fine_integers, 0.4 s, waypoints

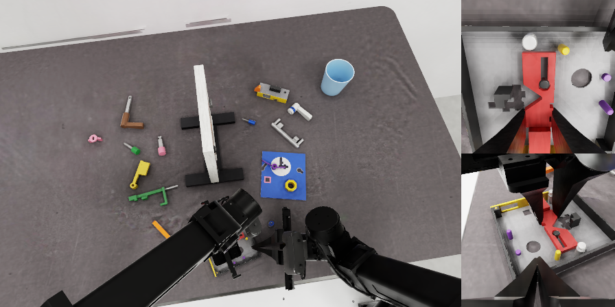R 178 -66 26, 14 86 -49, 99 -16 -1, 0. L 204 15 19, -2 0 -100, -97 -25 2, 24. Camera 149 -6 747, 35 -4 -94, -14 -99 -1
17837,-6615,2598,-17285,-14568,-9961,0,20449,1535,1869,24734,-19166,-220,2366

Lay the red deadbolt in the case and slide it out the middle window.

17644,-7280,1428,-17954,-14476,-9523,0,20110,2886,1865,24772,-19172,-315,0
